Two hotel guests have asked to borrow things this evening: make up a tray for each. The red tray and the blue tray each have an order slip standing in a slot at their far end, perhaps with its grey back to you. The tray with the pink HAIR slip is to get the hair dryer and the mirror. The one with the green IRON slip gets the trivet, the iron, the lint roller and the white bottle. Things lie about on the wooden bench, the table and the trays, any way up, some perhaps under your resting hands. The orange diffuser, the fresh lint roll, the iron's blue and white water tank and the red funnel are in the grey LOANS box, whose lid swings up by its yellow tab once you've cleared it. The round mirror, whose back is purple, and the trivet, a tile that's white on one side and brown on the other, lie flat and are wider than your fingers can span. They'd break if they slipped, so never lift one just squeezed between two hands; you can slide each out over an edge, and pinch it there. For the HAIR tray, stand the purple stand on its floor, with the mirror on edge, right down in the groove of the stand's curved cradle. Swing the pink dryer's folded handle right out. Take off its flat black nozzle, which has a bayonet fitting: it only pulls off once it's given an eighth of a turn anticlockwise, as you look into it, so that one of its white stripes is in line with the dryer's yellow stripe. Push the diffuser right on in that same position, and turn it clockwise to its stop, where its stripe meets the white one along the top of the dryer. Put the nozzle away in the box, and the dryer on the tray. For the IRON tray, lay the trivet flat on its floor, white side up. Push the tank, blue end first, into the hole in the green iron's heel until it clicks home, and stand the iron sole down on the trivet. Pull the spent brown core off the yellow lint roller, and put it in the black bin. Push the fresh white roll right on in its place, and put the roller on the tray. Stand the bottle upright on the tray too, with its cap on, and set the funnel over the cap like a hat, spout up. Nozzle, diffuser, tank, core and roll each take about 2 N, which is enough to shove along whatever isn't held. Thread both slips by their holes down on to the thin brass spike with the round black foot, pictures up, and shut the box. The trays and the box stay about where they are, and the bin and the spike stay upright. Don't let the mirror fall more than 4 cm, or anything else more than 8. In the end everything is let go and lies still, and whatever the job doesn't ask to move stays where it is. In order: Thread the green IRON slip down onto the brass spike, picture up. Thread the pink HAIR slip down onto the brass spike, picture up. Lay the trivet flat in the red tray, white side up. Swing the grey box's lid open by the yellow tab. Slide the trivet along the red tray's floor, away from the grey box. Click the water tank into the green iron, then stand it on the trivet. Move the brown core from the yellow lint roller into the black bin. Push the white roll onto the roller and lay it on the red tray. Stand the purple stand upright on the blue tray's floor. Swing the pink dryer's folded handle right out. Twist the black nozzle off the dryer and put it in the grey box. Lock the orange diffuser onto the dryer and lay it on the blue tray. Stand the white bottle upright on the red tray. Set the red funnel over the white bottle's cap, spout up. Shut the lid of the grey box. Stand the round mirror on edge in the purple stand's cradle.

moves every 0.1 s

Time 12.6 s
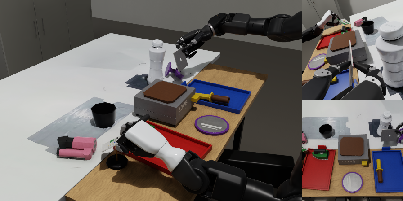C528 R532603547454528416420528553001e627582548 L483619420425541552463409519002e583629375

L501513501
L501515501
L500500500500500500500
L500500500
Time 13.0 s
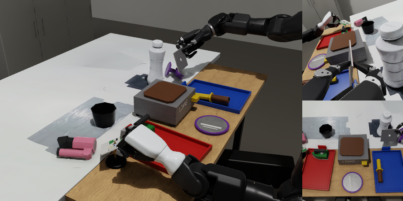C528 R532603547454528416420528553001e627582548 L483621420425542552463409519001e583629375

hold
hold
hold
hold
L500495500497500496500
